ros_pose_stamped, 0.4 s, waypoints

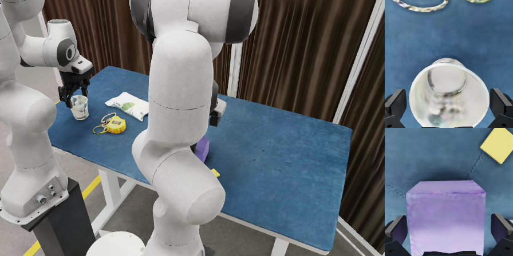R 371 -109 65, -1 0 -100, -98 -18 1, 85. L 346 425 79, -1 0 -100, -100 -6 1, 85. Camera -407 -507 856, 68 36 -64, 48 -88 1
right_pose: {position: {x: 0.3714, y: -0.1090, z: 0.0652}, orientation: {x: 0.767, y: -0.642, z: -0.002, w: 0.003}}
right_gripper: {position: 0.0850}
left_pose: {position: {x: 0.3464, y: 0.4247, z: 0.0786}, orientation: {x: 0.729, y: -0.685, z: -0.004, w: 0.002}}
left_gripper: {position: 0.0849}

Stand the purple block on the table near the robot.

right_pose: {position: {x: 0.3725, y: -0.1093, z: 0.0535}, orientation: {x: 0.767, y: -0.642, z: 0.003, w: 0.004}}
right_gripper: {position: 0.0411}
left_pose: {position: {x: 0.3469, y: 0.4217, z: 0.1224}, orientation: {x: 0.729, y: -0.684, z: -0.003, w: 0.001}}
left_gripper: {position: 0.0850}
